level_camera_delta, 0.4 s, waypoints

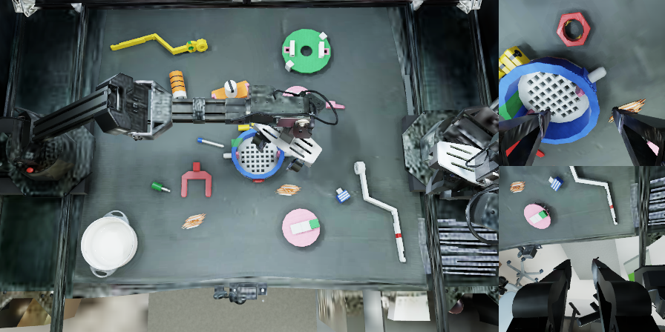R 331 720 130, -26 93 -27, 94 19 -29, 21. L 61 935 250, -14 98 -12, 82 5 -57, 66. Camera 990, 0 97 24, 100 0 0

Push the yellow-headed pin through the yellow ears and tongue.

R498510495503500497499 L490478540508467484501
